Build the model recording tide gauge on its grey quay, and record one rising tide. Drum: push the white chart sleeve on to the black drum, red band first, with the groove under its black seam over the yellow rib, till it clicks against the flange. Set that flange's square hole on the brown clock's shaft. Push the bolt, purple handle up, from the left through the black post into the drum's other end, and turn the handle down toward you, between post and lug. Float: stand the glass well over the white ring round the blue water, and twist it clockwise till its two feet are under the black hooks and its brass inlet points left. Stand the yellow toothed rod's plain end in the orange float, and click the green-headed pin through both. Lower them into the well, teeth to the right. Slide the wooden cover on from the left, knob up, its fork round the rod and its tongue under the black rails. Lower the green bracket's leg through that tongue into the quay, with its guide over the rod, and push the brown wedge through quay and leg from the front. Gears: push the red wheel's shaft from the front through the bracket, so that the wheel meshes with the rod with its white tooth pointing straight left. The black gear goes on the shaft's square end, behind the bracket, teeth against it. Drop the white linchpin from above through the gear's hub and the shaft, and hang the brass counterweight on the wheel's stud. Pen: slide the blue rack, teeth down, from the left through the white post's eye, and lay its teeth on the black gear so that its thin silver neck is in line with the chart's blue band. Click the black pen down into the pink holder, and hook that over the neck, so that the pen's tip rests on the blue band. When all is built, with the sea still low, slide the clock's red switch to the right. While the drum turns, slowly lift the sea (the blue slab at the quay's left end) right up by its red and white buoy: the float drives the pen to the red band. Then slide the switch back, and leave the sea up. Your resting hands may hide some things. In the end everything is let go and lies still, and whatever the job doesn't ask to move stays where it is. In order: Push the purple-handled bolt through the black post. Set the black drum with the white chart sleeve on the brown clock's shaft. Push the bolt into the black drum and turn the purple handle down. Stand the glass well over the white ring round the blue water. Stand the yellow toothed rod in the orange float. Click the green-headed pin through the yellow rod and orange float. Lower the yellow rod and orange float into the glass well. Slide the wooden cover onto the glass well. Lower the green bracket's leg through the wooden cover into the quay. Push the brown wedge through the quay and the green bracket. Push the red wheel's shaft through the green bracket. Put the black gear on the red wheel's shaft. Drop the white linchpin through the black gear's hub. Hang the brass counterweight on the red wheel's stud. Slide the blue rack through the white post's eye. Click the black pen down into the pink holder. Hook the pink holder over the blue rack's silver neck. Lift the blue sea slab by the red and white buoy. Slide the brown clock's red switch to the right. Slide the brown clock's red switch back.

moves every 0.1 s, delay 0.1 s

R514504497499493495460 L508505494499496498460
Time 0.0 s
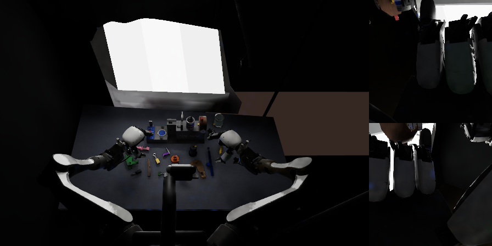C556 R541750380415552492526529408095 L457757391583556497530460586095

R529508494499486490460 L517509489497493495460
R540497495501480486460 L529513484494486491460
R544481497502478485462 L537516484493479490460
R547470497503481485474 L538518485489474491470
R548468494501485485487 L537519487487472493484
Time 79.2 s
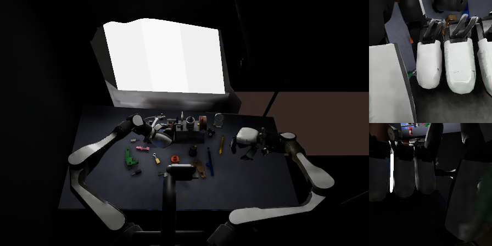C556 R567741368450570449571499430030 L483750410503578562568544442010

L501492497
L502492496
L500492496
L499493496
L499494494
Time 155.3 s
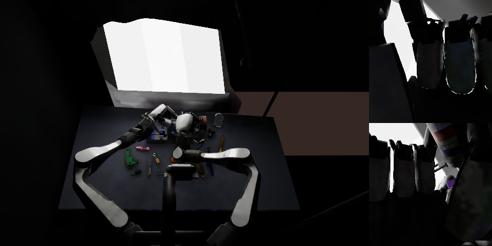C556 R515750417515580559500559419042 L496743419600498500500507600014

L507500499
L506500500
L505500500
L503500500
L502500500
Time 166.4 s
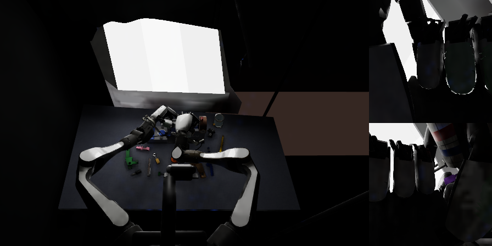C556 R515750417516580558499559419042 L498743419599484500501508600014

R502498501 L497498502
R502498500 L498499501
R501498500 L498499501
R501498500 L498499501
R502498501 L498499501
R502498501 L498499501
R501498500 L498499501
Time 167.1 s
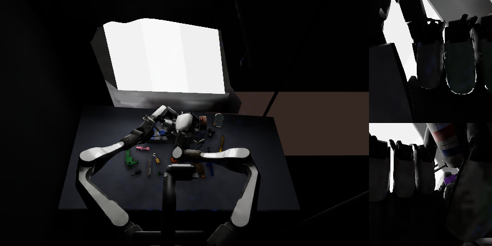C556 R515750417516580558500559419042 L498743419599485500501508600014

L498499501
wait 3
L502500500
L505500499
L507501499500501499491
L508500499
L507500499
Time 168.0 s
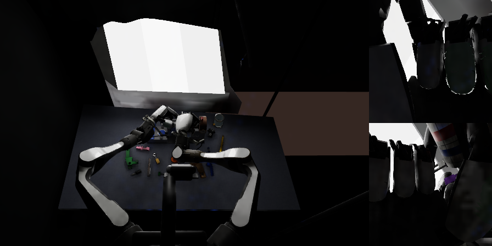C556 R515750417516580558499559419042 L498742419599485500501508600014

L506500500
L506500500
L506500500
L500500500
hold
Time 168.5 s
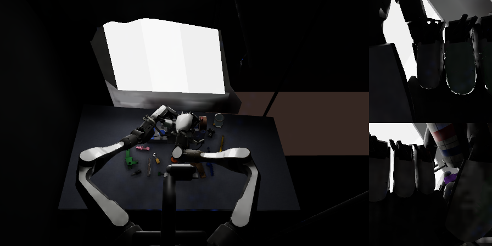C556 R515750417516580558499558419042 L499742419599485501501508600014

hold
L503500499
L503501499
L500501498
L496502498499500500491
L496502498
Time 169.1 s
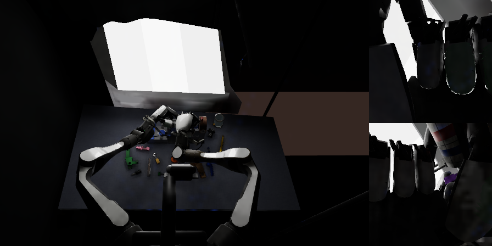C556 R515750417516580558499558419042 L499743419599485500501508600014

L498502498
L499502498
L499502498
L499502498
L499502498
L499502498
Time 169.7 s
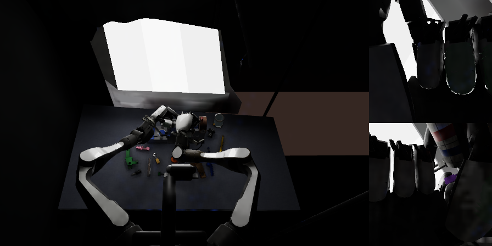C556 R515750417516580558499558419042 L498743419599484500501508600014

L500502498
L500502498
L503501498
L506500497
L508500497
L509500497
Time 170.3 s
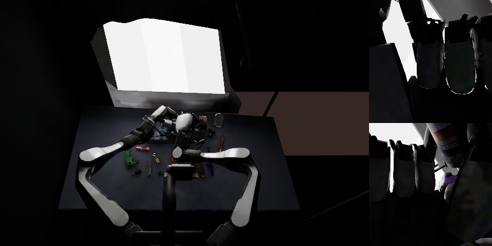C556 R515750417516580558499558419041 L498743419599485501500508600013

L509500498
L507500499
L505500499
L505500499
L505500499
L505500499
L505500499
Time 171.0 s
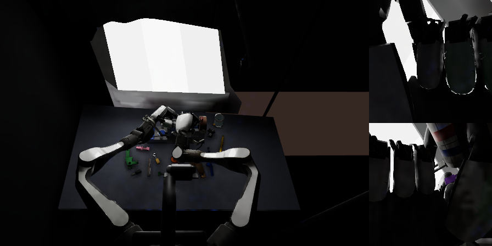C556 R515750417516580558499558419041 L498742419599485501500508600013

L504500499
L502500499
L502500499
L502500499
L502500499
hold
hold
hold
L500500500
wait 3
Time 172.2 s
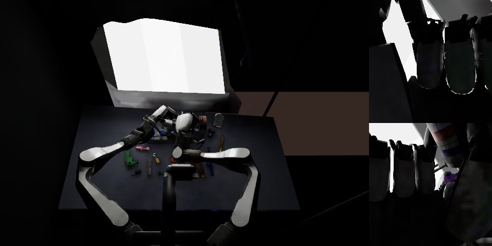C556 R515750417516580558499558419041 L499742419599485501500508600013

R499501500500500500514
hold
R499501500500500500496
R498501500500499500493
R497502500
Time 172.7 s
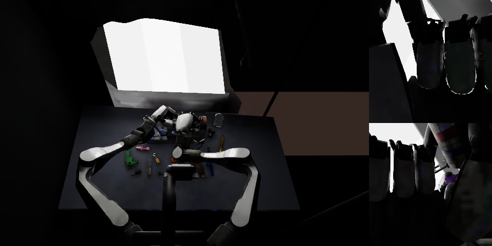C556 R516750417516580558499559419043 L499742419599485501500508600013

R497502500
R497502500
R497501500
R498501500
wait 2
R499500500500500500514
R499500500500500500514
R499501500500500500507
R500501500499500500506
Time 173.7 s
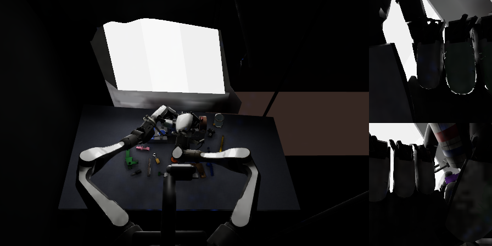C556 R515750417516579558499559419045 L499742419599485501500508600013

R500500500499500500505
R500500500500500500505
R500500499500500500505
R500501499500500500505
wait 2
R502487490
R505475481
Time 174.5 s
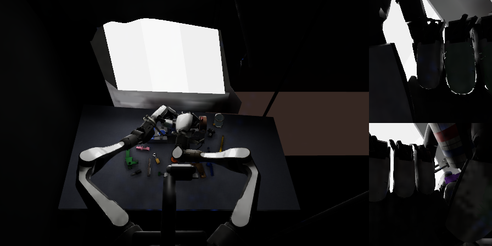C556 R515749417517580558500559419047 L499742419599485501500508600013

R498463489499489500518
R492458501498476500517
R493451510498469497514
R499445512500467494509
R508450519500470491506
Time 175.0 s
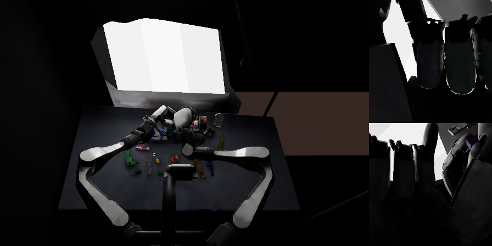C556 R510732415499582558529555422059 L499742419599485501500508600013

R516458524501473488505
R527478534498477487505
R538492542496481485500
R548515546492486484500
R552532546489489484500
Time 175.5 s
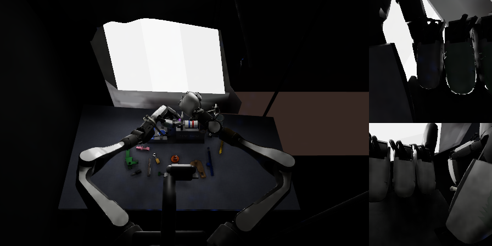C556 R517719428493585552571541443060 L499742419599485501500508600013

R552545540487492484500
R549552533485495486500
R545558523485497487500
R543561517485499487500
R538559508485500488500
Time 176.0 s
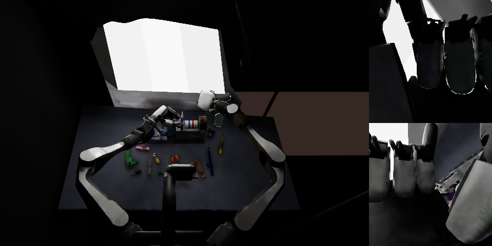C556 R543741444510594532583509445061 L499742419599485501500508600013

R533554502487501489500
R522545497490500493500
R513539494493500495500
R504523495496500498500
R499510497
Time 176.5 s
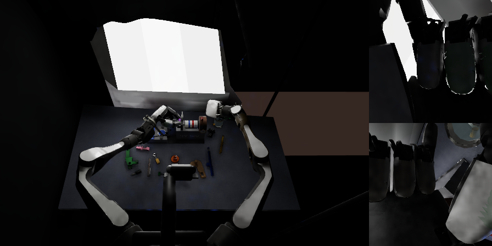C556 R557763444524596516582488445061 L499742419599485501500508600013

R498502499
hold
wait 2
L500501497508500500491
L500503495515500500491
L499503494518500500491
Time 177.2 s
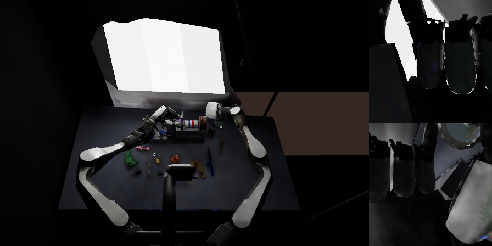C556 R556764444524596515583488445061 L499742418599485500500502600013

L499504494519500500491
L499504495519500500491
L499504495519500500491
L499504494519499500491
L499504494519499500491
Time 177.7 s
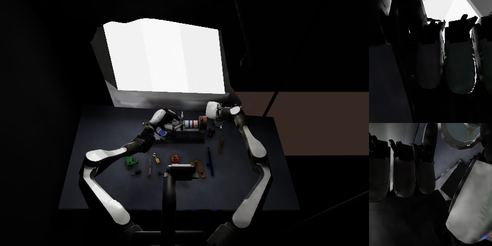C556 R556764444524596515583488445061 L499743416599485495500470595013

L500505494519500500491
L500506495521500500491
L500506495522500500491
L500507495521500500491
L500507494521500501491
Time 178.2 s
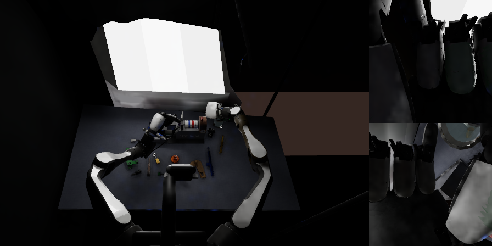C556 R556764444524596515583488445061 L499744413599487490500439580013

L500507494522500501491
L500505497514500500519
L500504498505500500519
L500502499501500501511
L497503502501499502508
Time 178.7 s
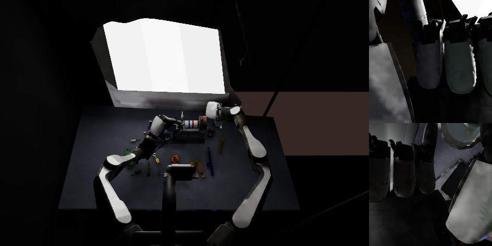C556 R556764444524596515583488445061 L500745411598488486500423564018

L495503503501498502506
L496503503500498502505
L496502503
L497501502
L498503499
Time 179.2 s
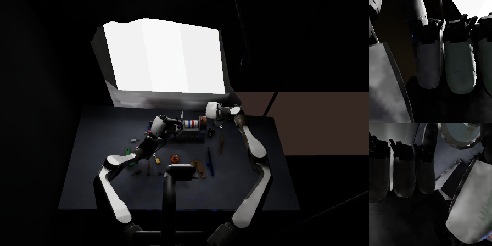C556 R556764444524596515583488445061 L500745411598489486500423564021

L499504497
L499505495
L500505494
L500506495
L500506497
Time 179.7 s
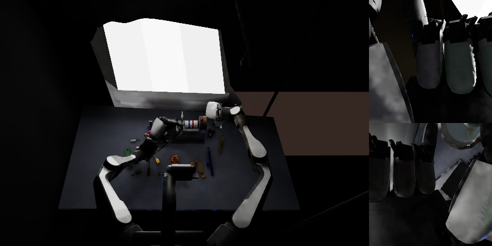C556 R556764444524596515583488445061 L500747409598489487500423564021

L500506498
L499506498
L500507497
L500507497
L500507498
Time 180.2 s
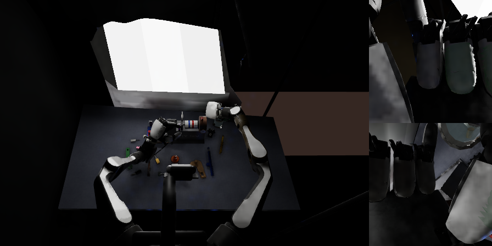C556 R556764444524596515583488445061 L499749408599490487500423564021

L500507499
L501506499
L501505499
L500505499
L500505499
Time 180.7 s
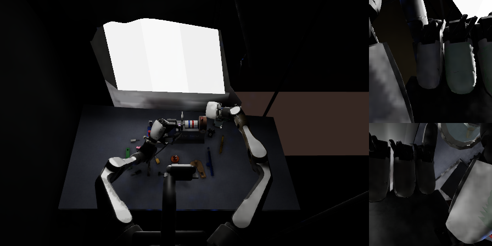C556 R556764444524596515583488445061 L499750408598488487499422563022

L500505499
L500505499
L500504499
L500504499
L500504499
L500503500
L500503499
L500503499
L500503500
L500503500
L500502500
L500502500
R501495498502499504507 L490498498
R502491495505499507507 L479494496
R505497493504500507506 L474490494
R508504493503500505505 L471488496
R507505496501501503505 L473473499503499499500
R503503497 L476460501504499497500
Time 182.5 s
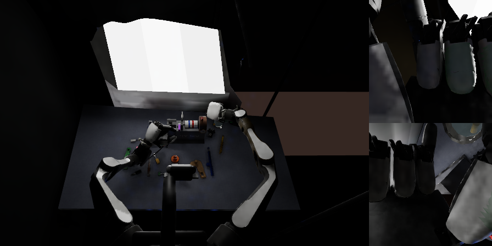C556 R556763443515596522585499447064 L492752404599491487503426567022

L469468497503507508500
L461480492501514519500
L447481491500515528500
L438475490499514532500
L430467485498510532500
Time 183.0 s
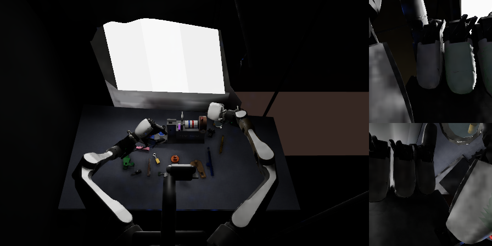C556 R556763442515596522585499447064 L477749397591519464539436566022

L426463481498505531500
L426466473497501529500
L429469468497497527500
L438478461496495525500
L445484458497494523500
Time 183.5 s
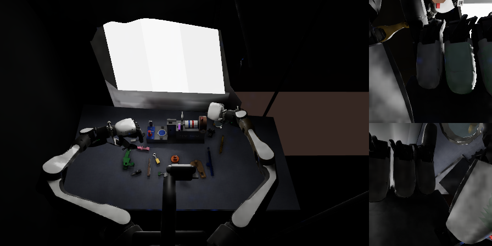C556 R556763442515596522584499446064 L446743382564558450571478567022

L459490460497495518500
L470493465498496514500
L486493480500498506500
L498492492
L503492498501500497500
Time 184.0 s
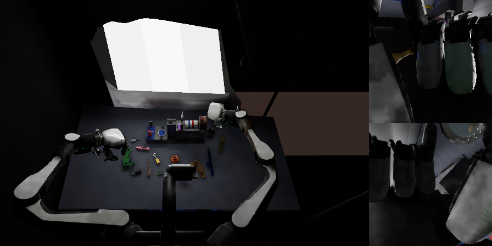C556 R556763442515596522584499446064 L429743368549572451569502572022

L504494498
L505494499500501497500
L505494499500501496500
L503496499
L501498499
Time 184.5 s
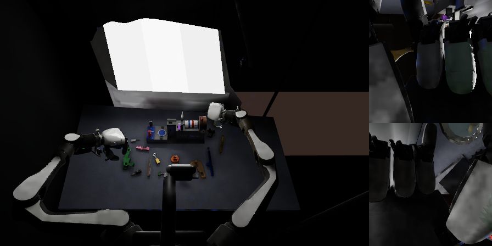C556 R556763442515596522584499446064 L430742368551571451570500572022

hold
hold
hold
hold
R498507500500499500506
R497512499500499500506
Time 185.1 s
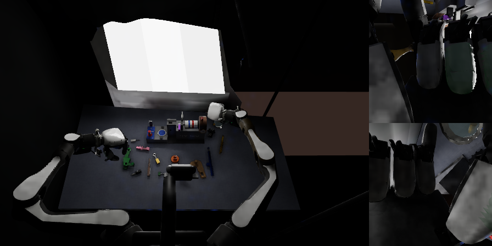C556 R556764442514597522584500446065 L430742368550571450570500571022

R497513499499499500505
R497511499
R498509500
R499508500
R499508500
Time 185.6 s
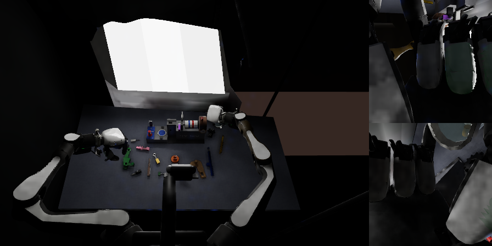C556 R556768442514597521585500447066 L430742368550571450570500571022

R499507500
R499506500500500500496
R499505500
R499503500500499500487
R500501500500499500488
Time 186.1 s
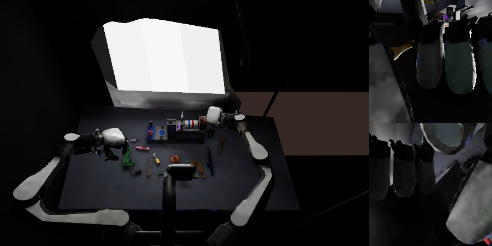C556 R556771442514597521585500447065 L430742368550571450570500572022

R500500500500500500492
hold
hold
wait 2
R500500500500500500486
R500500500500500500486
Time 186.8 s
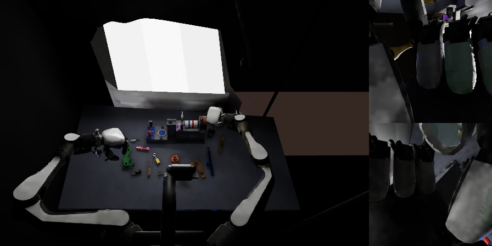C556 R556771442514597521585500447055 L430742368550571450570500572022

R500500500500500500492
R500500500500500500492
R500500500500500500492
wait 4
R501483501
R502466502
R501448503502500501490
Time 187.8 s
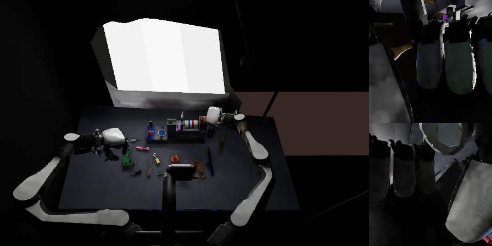C556 R555769441514597519585498448053 L430742368550571450570500571022

R502439504504501501490
R481443507510498505490
R459449511515496510490
R439455509514497513490
R427456507513496514490
